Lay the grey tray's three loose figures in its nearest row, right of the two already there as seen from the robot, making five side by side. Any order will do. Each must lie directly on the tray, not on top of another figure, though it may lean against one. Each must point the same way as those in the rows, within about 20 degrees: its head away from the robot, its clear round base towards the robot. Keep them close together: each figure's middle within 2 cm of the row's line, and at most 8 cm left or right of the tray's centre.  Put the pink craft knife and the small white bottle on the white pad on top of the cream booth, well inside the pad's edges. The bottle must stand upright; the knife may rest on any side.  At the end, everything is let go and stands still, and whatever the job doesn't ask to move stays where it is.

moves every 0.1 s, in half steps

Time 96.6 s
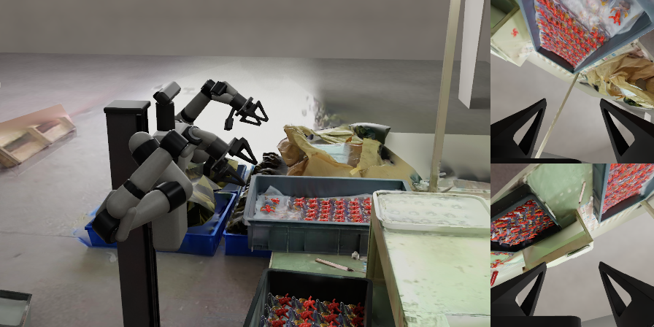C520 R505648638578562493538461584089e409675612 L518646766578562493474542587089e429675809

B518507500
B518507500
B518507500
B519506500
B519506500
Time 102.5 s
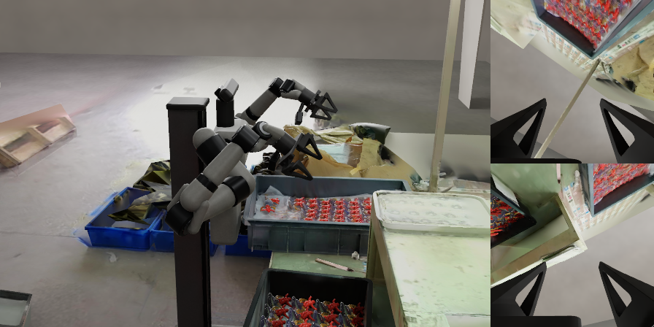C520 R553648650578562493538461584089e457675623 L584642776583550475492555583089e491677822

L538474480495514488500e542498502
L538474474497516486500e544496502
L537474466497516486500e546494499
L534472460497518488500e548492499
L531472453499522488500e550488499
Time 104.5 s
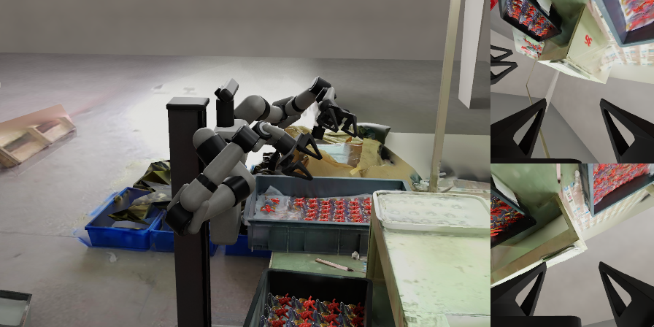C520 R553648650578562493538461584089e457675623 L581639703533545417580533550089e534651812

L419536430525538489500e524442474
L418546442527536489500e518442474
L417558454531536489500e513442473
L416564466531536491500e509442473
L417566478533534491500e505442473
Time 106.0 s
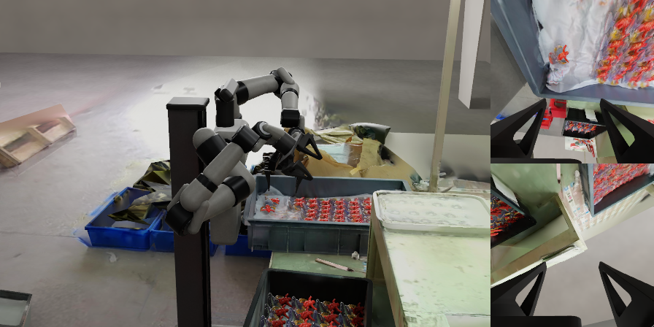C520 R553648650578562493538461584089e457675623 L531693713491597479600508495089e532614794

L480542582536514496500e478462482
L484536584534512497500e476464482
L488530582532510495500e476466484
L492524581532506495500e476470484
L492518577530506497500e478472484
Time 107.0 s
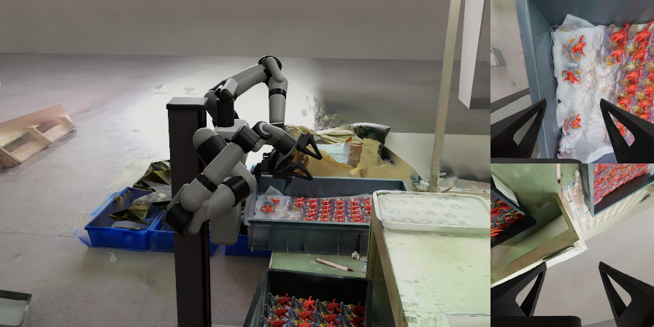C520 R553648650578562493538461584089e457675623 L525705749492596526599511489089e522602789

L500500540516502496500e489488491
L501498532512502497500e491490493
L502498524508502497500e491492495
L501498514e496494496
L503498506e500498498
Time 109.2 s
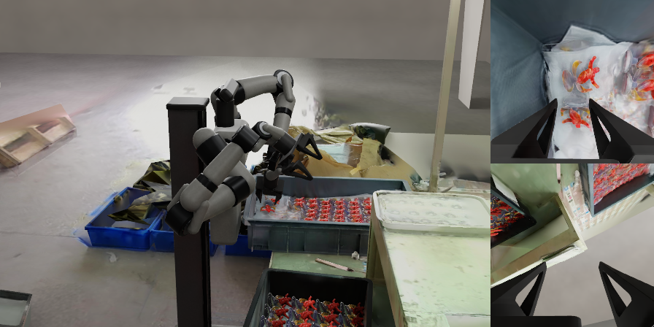C520 R553648650578562493538461584089e457675623 L522727765493593535599511489050e532615790

L500512504500500500494
L500512504
L503514506
L503512506
L502508504500500498495
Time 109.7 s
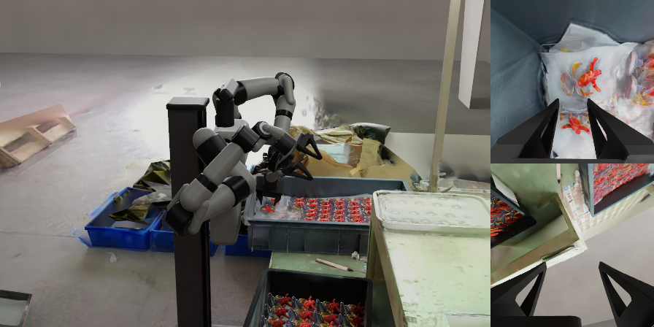C520 R553648650578562493538461584089e457675623 L522729765493593535599511489045e533618791

L500506500500500498495
L500504500500500500492
L500502500500500500492
L500502502500500500492
L500502502500500500492
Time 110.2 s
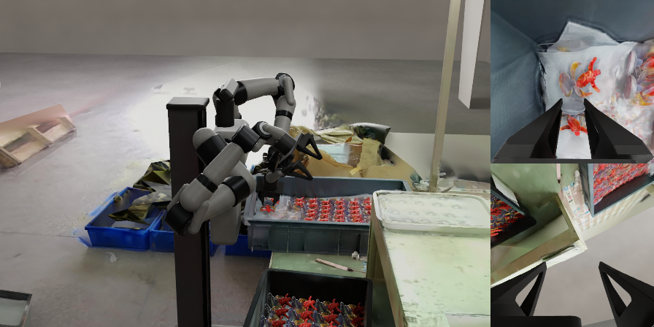C520 R553648650578562493538461584089e457675623 L522729765495594535599510489035e534618791

L500500500500498500495
L500500500500498502495
L500500500500500500506
hold
hold
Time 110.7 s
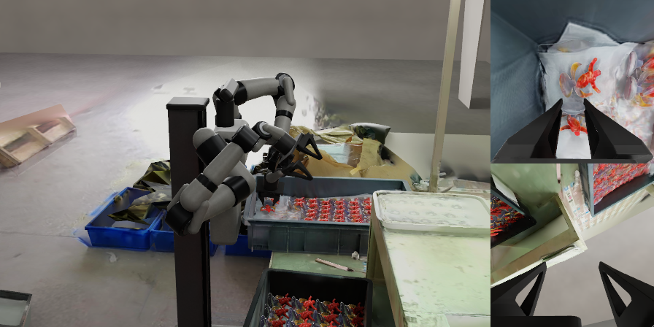C520 R553648650578562493538461584089e457675623 L522729766494593535599510489035e533617792

hold
L504462498
L506424495500500500500
L510436495500482500500
L518472496502464496500
L510494499502458498500
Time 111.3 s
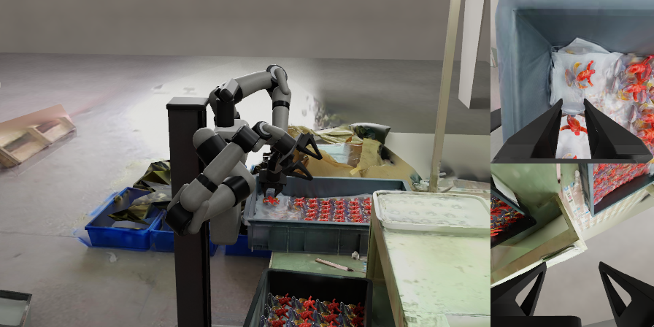C520 R553648650578562493538461584089e457675623 L523720764489594533599511504035e527611794

L506496497502458500500
L512494495500458500500
L514496495500460500500
L513498493500460500500
L517498490500460498500
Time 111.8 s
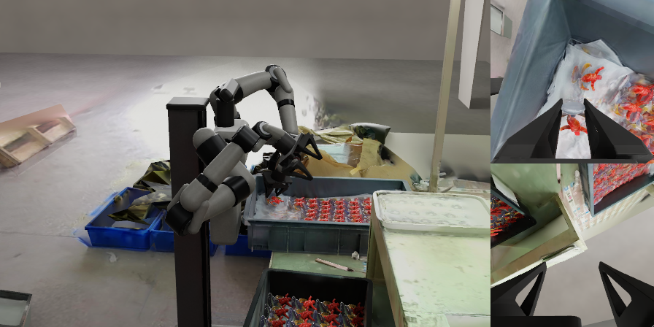C520 R553648650578562493538461584089e457675623 L525720762476593527591512540035e526611795

L519498488500460498500
L519496488500460498500
L517496490500460498500
L517496492502460498500e491500511
L517496492502460498500e491502513
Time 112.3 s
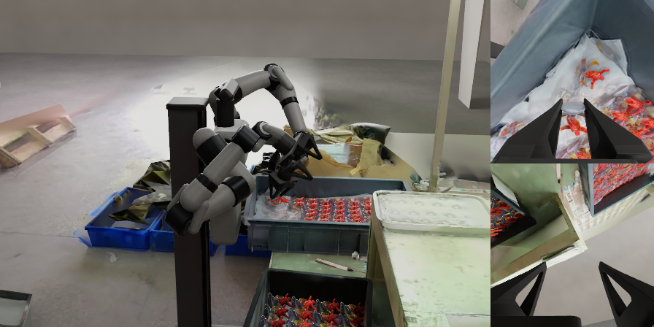C520 R553648650578562493538461584089e457675623 L529719760469593518572511569035e525610795

L517498490500458498500
L513500491500458500500
L513498493500458500500
L517496492500460498500
L517496492500460498500e482504522
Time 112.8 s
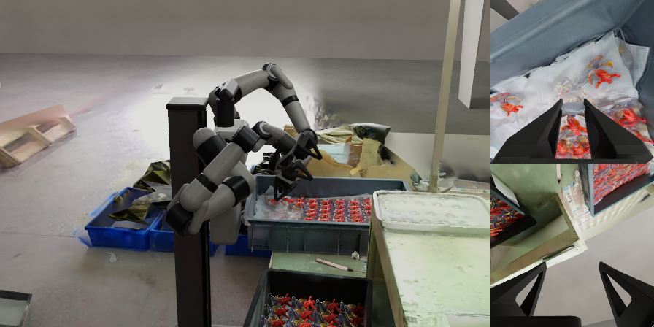C520 R553648650578562493538461584089e457675623 L532719757464593505542511590035e523610797

L518498494502458498500e480508526
L515502492500456498500
L510504495500458500500
L508504495500460500500
L512518497500474498500
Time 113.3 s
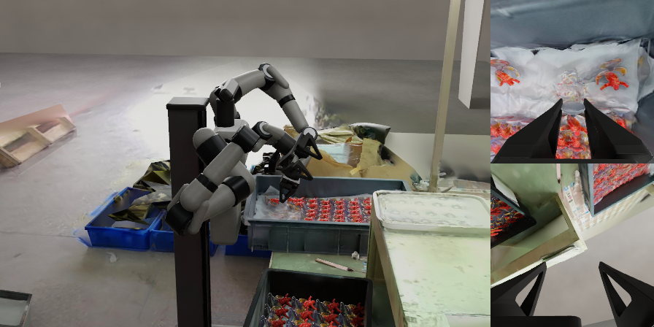C520 R553648650578562493538461584089e457675623 L535720755465593494511511599035e519611801

L510530497500490500500e510530517
L506534495e518536516
L502530498
L500524502
L506516499500498498500
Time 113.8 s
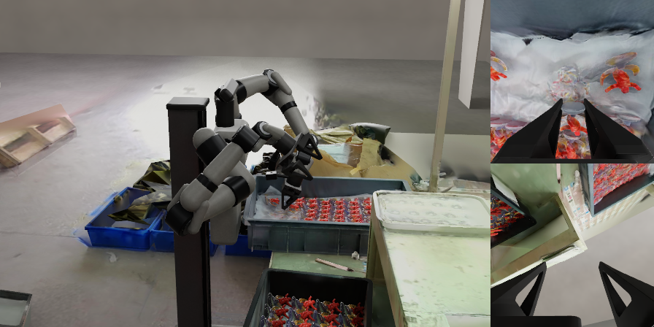C520 R553648650578562493538461584089e457675623 L536727755465593493506510599035e522617804

L510508495
L514504495
L516502494
L514502495e506512503
L509500493e505512506
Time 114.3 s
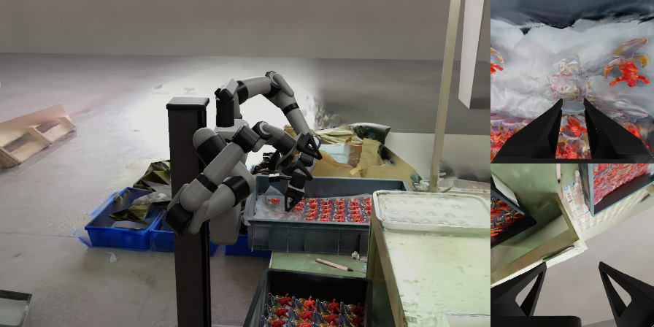C520 R553648650578562493538461584089e457675623 L540729754466594492505511599035e524619803

L502500500498500502514
L498498504500500502512
L498498502500500500508
hold
hold
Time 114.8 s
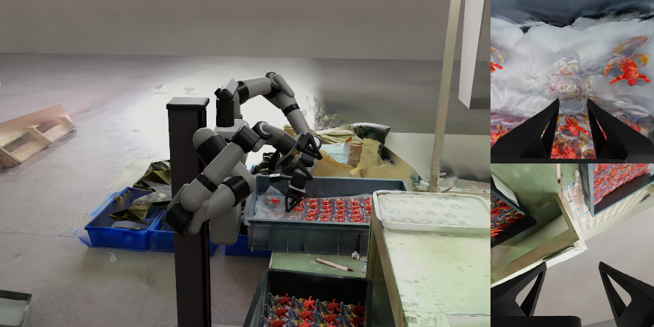C520 R553648650578562493538461584089e457675623 L540729754466594492505511599045e524619804

hold
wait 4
L513458505
L523418510
L507426525512492495500
L476460541523484490500
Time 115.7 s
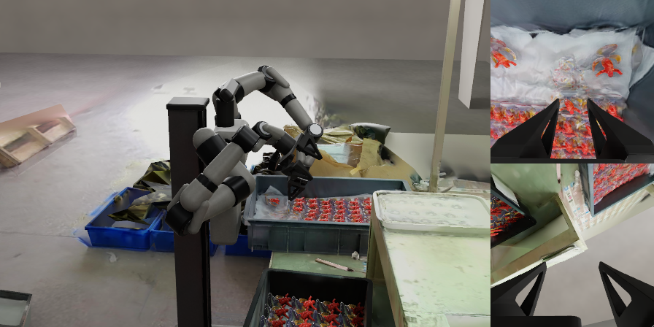C520 R553648650578562493538461584089e457675623 L542718757467594494504508600045e519614804

L442488548525482493500
L452496539521484494500
L465498532519486492500
L479498516510492495500e460510524
L483498514508494497500e464516526
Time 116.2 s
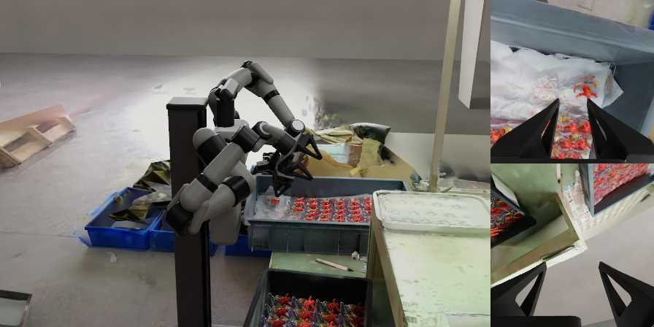C520 R553648650578562493538461584089e457675623 L530717766472596508493490599045e503610809

L480502518510492497500
L470506519510492499500
L481502514508494497500
L493500513508496497500
L491500511506496497500e478514516
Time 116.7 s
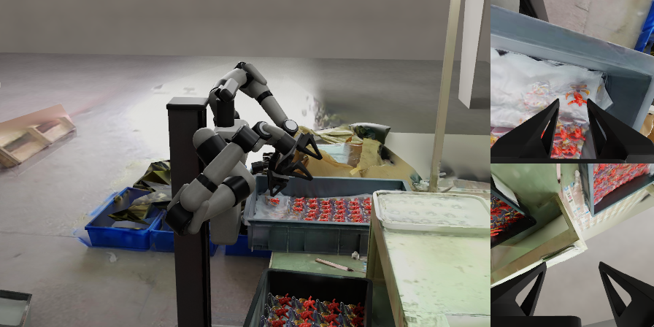C520 R553648650578562493538461584089e457675623 L525718769473595513488483598045e497612812

L489500511506496497500e474516519
L483504510504494500500
L483504512504496502500
L491502507
L498500504
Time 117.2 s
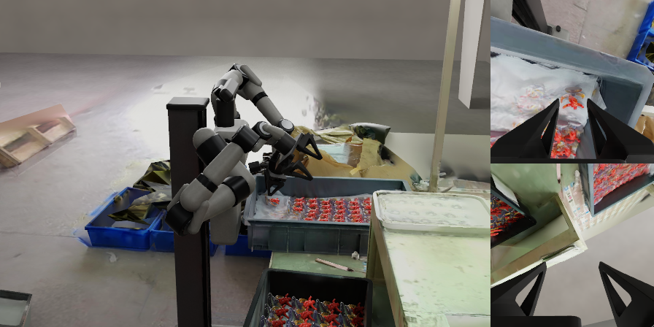C520 R553648650578562493538461584089e457675623 L523718771473595515486480597045e492613814

hold
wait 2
L494518505
L491532507
L484536504498498502500
L488530503
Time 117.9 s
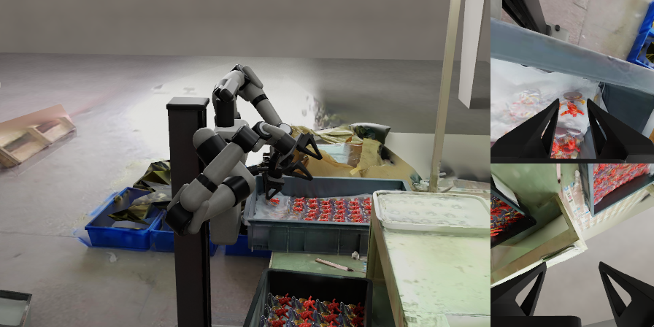C520 R553648650578562493538461584089e457675623 L521723773473595516485480597045e494615814

L492526503e507516509
L494520501e503518512
L490516501
L486516503
L494516503
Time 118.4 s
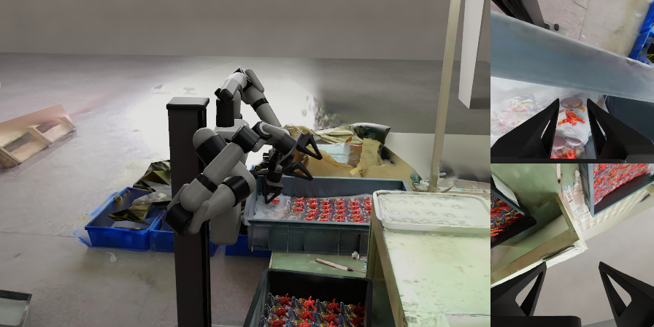C520 R553648650578562493538461584089e457675623 L520727774473595516485480597045e496617816

L494516501
L496512498
L498508498498498500495
L500504500498498500495
L498504500500500500492
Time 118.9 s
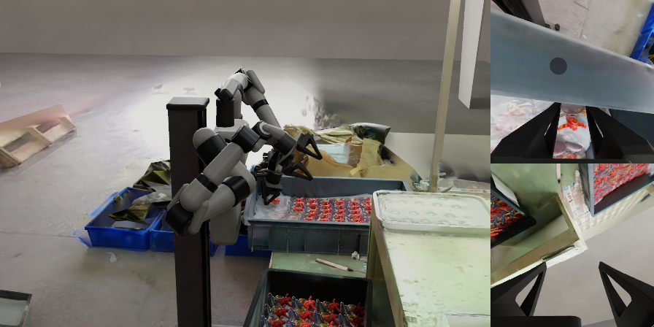C520 R553648650578562493538461584089e457675623 L519729774473595515485480597040e497618816

L498502500500500500492
L498502498500500500492
L500500498500500500492
L500500498498500500495
L500500498500500500495
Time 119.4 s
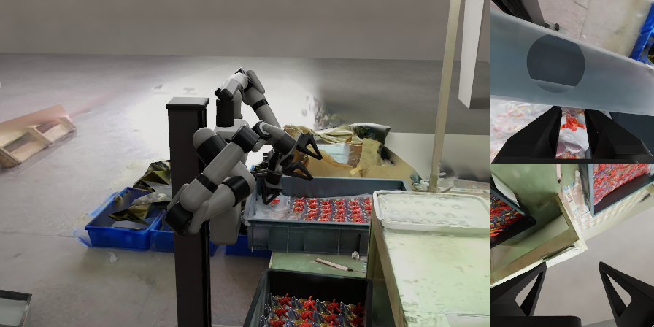C520 R553648650578562493538461584089e457675623 L519729774473595516485480597034e496618816

L500500498498500500506
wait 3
L500466496
L499432494
L515438470502504498500
L533466448502510496500
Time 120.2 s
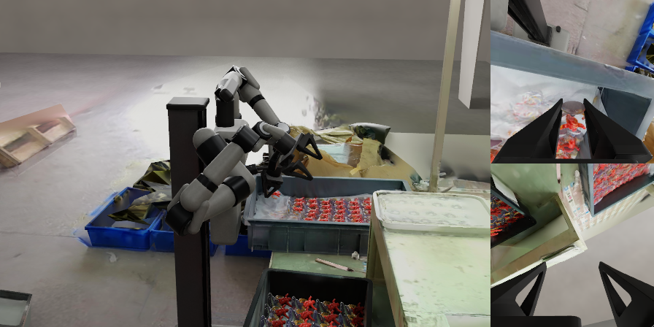C520 R553648650578562493538461584089e457675623 L521721770474595515486480597034e493616815

L525484445502512500500
L520492442500514502500
L524498437500514502500
L526498435500514502500
L522500438502514502500
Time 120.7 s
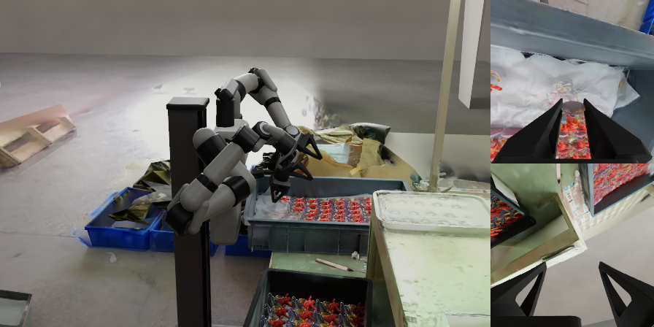C520 R553648650578562493538461584089e457675623 L528719754476595517496481598034e511617811

L526500437502514500500
L526500439502512502500e576504454
L520518454502510502500e568510455
L519530468502508500500
L514532475
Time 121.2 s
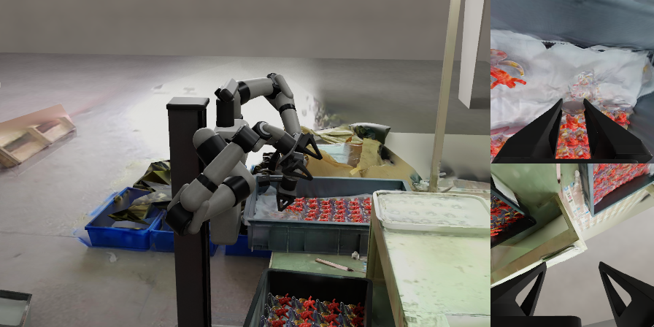C520 R553648650578562493538461584089e457675623 L533723743476595520504480598034e527621803

L508524483500504500500
L511518489
L514518495
L516518498
L510514497
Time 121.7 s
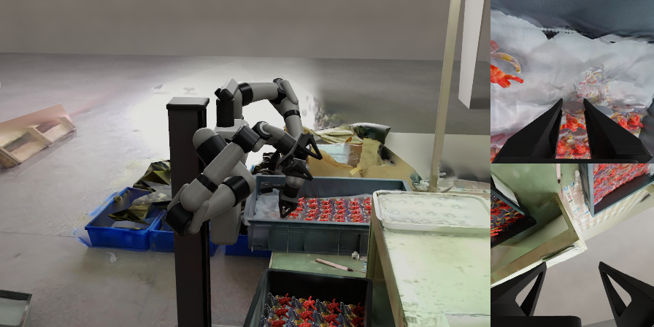C520 R553648650578562493538461584089e457675623 L535728741476595521505480598034e532625800

L508508497
L512502497
L516498498
L518498498
L512500499
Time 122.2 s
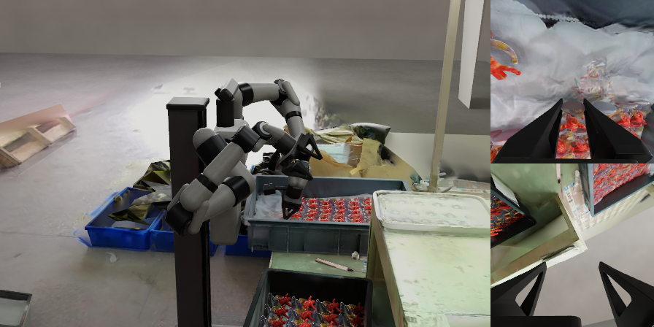C520 R553648650578562493538461584089e457675623 L538729741477595521505480598034e533626800

L508498499500500500514
L504498500500500500513
L502498500500500500509
hold
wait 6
L507458489
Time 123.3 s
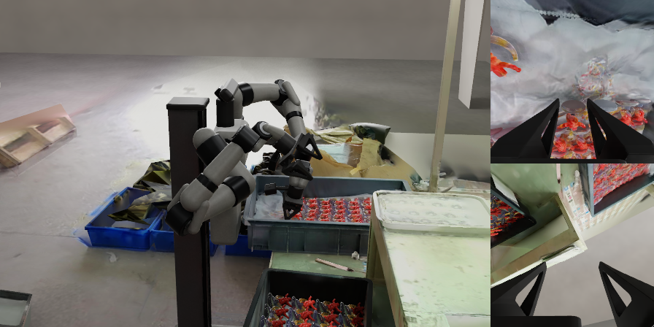C520 R553648650578562493538461584089e457675623 L538728740476595520505480598045e533626800

L514416477
L496426462494494503500
L467464455489488507500
L454492464491486511500
L454498460489486511500
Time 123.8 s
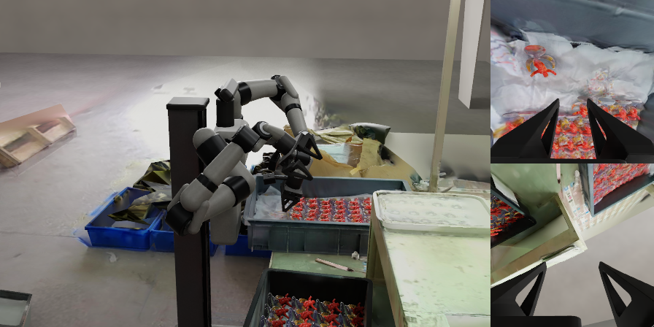C520 R553648650578562493538461584089e457675623 L534717730470595512499487599045e532622800

L447506455487484511500
L441508454487486513500
L459506470491492509500
L469502475493494507500e507498489
L472504477495492507500e507496487
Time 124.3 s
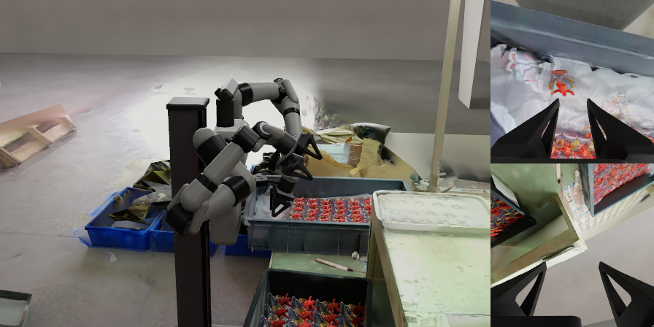C520 R553648650578562493538461584089e457675623 L524718722461592500489495599045e533625799

L474502476494492505500
L480500480494494503500
L478500484496496504500
L483502488498496504500
L483502488496496502500
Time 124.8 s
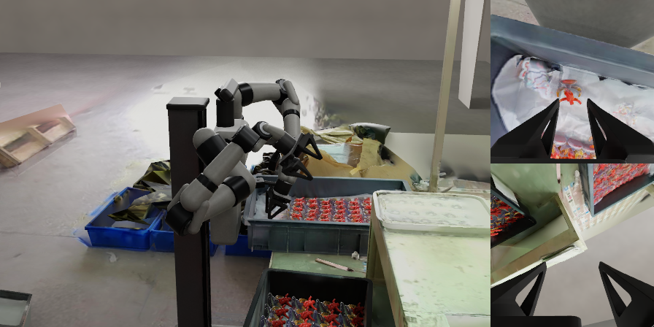C520 R553648650578562493538461584089e457675623 L520718718459591495485498599045e535625797

L483502490496496502500e505492487
L485502489e505490485
L489500489498498502500
L499500492
hold
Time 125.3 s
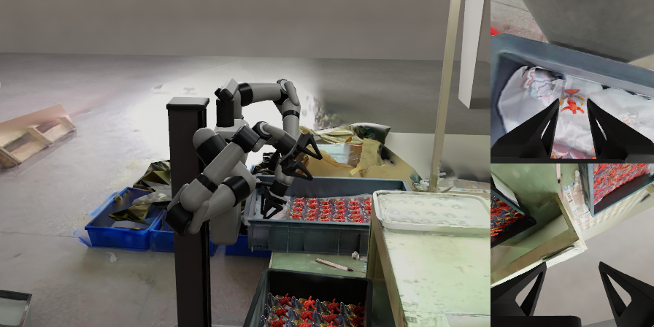C520 R553648650578562493538461584089e457675623 L516719716456590493483500599045e536625796

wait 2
L494518497
L485532495
L478536498
L484528498
L490522497
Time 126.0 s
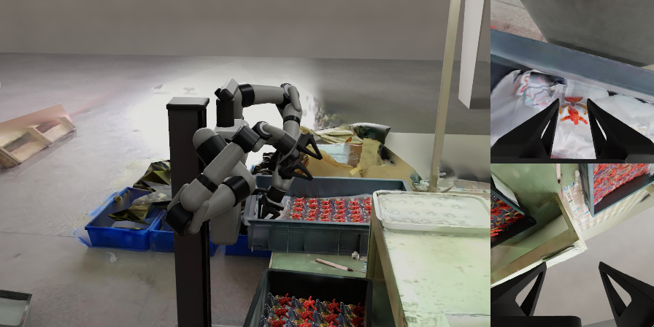C520 R553648650578562493538461584089e457675623 L514724715456590492482500598045e539629794

L490518499
L490516499e509500485
L492516501e508498483
L494516501
L496512500
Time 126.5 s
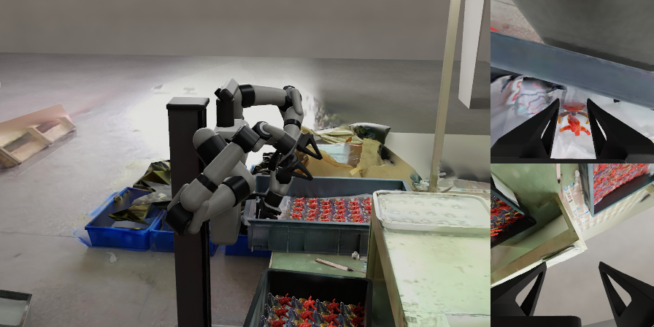C520 R553648650578562493538461584089e457675623 L512728714456590492483500598045e541630791

L496510500
L496506502500500500495
L496504500500500502495
L498502502500500502492
L498502502500500500492
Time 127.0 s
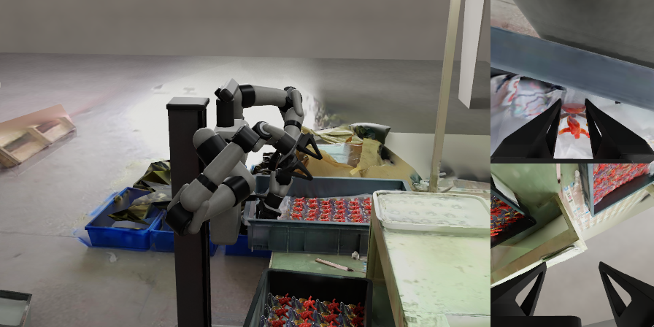C520 R553648650578562493538461584089e457675623 L512729714456590492482500598037e541631791

L498502502500500500492
L498500500500500500492
L498500500500500500495
L498500502500500500495
L498500502500500500506
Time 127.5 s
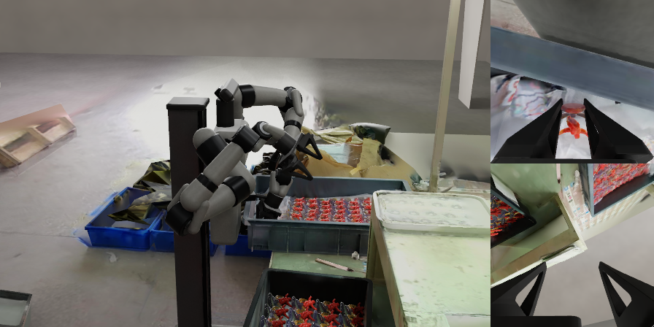C520 R553648650578562493538461584089e457675623 L512729714456590492482500598035e541630791

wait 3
L500468502
L502434502
L532438515500510500500
L563464528502518498500
L561488532504512498500
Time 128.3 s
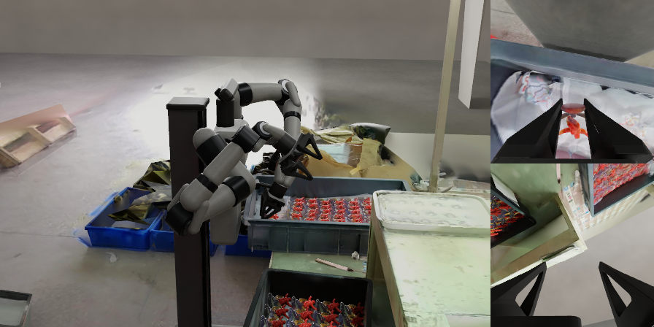C520 R553648650578562493538461584089e457675623 L517720717455589495490501599035e537625794

L557492529502514498500
L560494534500520498500e498490498
L570498533502518496500e502492496
L553518525502512498500
L533530513502508498500
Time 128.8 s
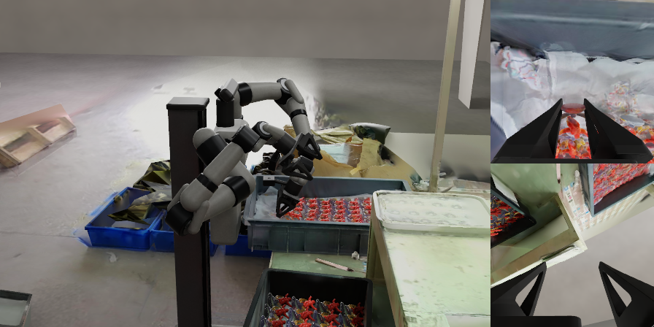C520 R553648650578562493538461584089e457675623 L530721724456590501502500600035e537624794

L519536508502506500500
L510524503500506500500
L510518499
L512516497
L512514497
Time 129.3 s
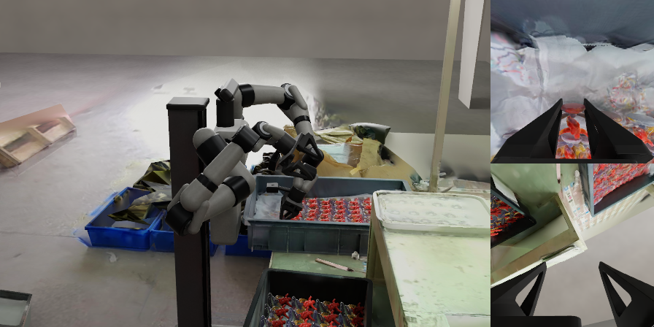C520 R553648650578562493538461584089e457675623 L533728726456590503505499600035e540629793

L510512497
L514506495
L516500494
L518496494
L514498497
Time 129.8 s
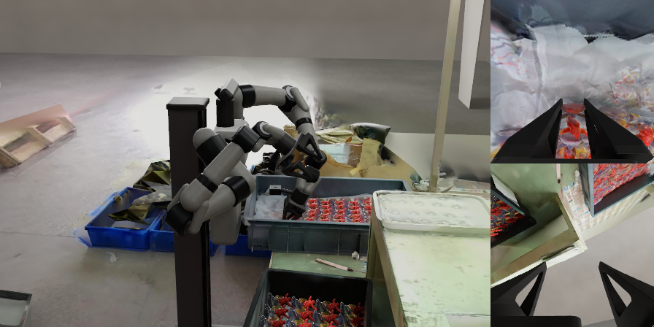C520 R553648650578562493538461584089e457675623 L536729725456590502505500600035e541630792

L510498495500502500514
L504496498500502502512
L502496498500502500508
L502496498
L502498498
L504498500
L504496500
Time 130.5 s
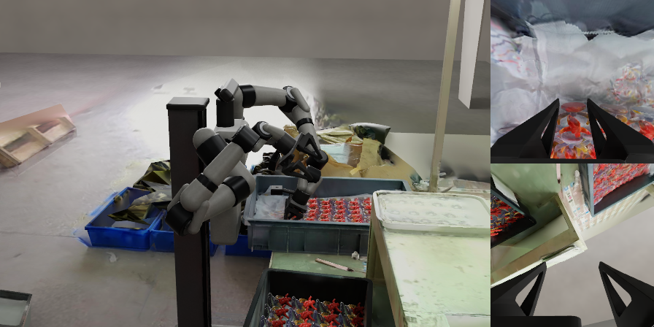C520 R553648650578562493538461584089e457675623 L536729725456590502506500600046e541630792

L500498500
hold
hold
R511524505501500510488 L512472501
R519548510502498520488 L524444500
R525566514503498526493 L534426497
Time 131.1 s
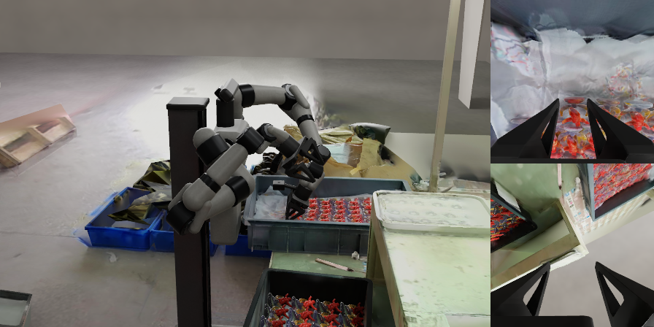C520 R555653651574567495540462584076e458674622 L539723725455589503506500600046e540628792

R517544508500498516500e519496490 L524452502
R517544508500498516489e521494488 L505456514
R521546510500498518489 L490442521
R525558512502500524493 L488426525
R515540509500500518500 L496452517
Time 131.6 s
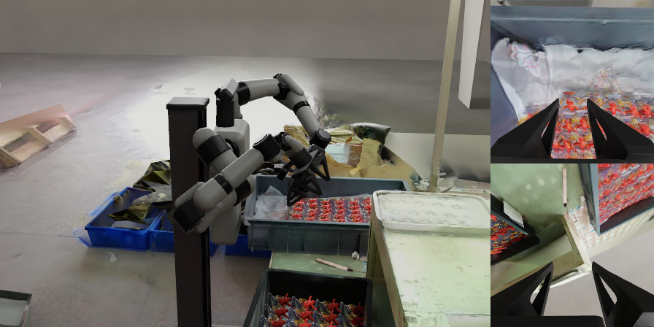C520 R560666654561579498544468584065e463670619 L539709728456590503506500600046e533619796

R515542507500498518489 L492456519
R519552510502498520489 L482444524
R525564512502498524493 L479430528
R517538508502498516500 L490456521
R519542508502498518489 L497482508
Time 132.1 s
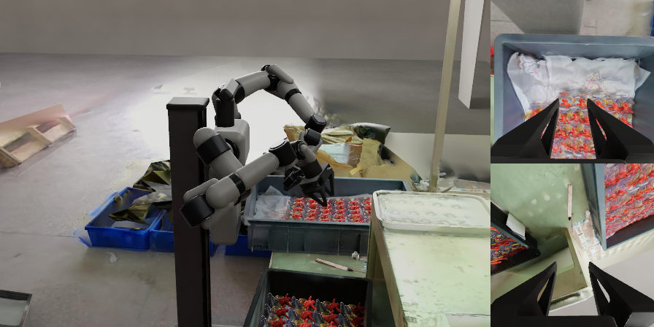C520 R565677656548588499547475584051e469665616 L536697732457590503506500600046e524612800

R523556512502500522489
R526566516503498526494
R524564516502496524489
R525566512505498526488 L496500500
R521564512502498524493
